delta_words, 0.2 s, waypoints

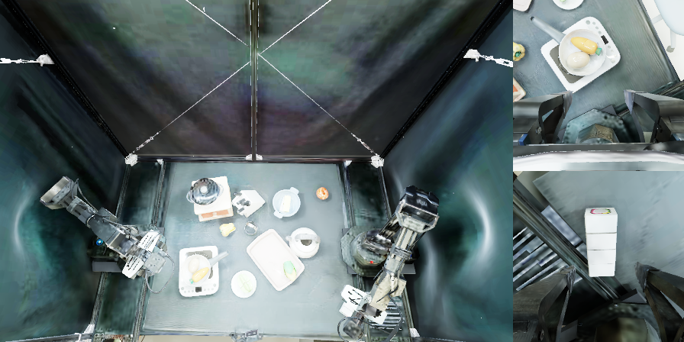R 361 1161 35, -1 100 0, -80 -1 60, 62. L -329 1024 159, 33 93 -17, -47 0 -88, 63. Camera 1249, 0 90 44, 100 0 0

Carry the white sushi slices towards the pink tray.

R right 1 down 2 ccw 1 open 1 L right 0
